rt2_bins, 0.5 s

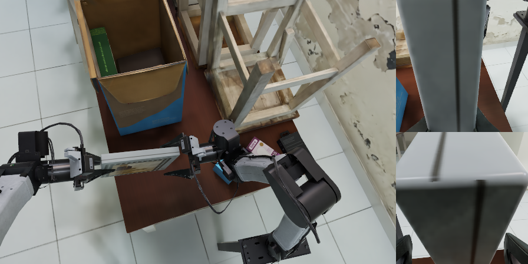R 288 -24 303, 0 99 -13, 100 0 6, 77. L 288 131 332, 4 -95 -32, -100 -2 -8, 22. Camera 61 5 1075, 36 -16 -92, -19 -98 10

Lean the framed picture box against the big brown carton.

0 127 128 128 128 127 128 58 128 128 128 128 128 128 255
